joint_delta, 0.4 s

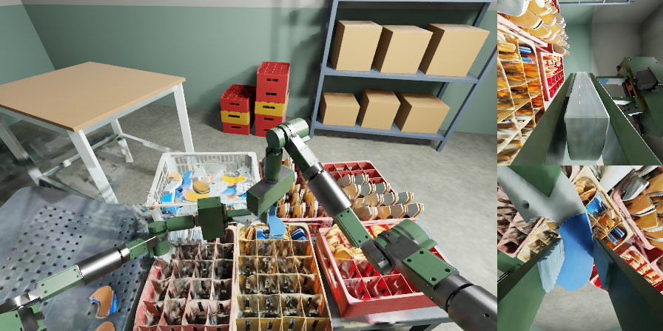R joints 158 -101 -120 -55 27 117 -10, 619 -62 328, 1 0 -100, 71 -70 1, 34. L joints -118 -77 146 -61 38 -44 -152, 644 7 306, 18 -98 -1, 0 -1 100, 12. Torso joints 570. Base. Camera 135 -1 908, 79 0 -62, 0 -100 -1

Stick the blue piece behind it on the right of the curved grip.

R500500496496495499504483 L500500500500500500500488 B500500500
